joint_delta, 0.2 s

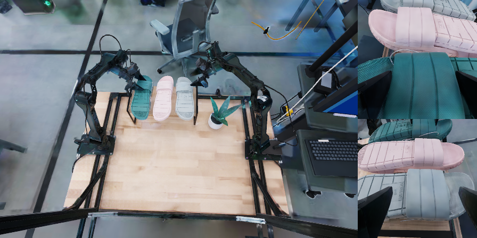R joints -52 120 117 -55 -47 -32, 328 -63 259, -14 80 -58, 97 0 -24, 79. L joints 77 111 94 -72 56 68, 323 226 205, -20 -80 -56, -96 3 29, 79. Camera -283 -8 1054, 42 1 -91, 3 -100 0

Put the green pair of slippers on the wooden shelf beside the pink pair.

R500500500500500500501 L507504534463501509501
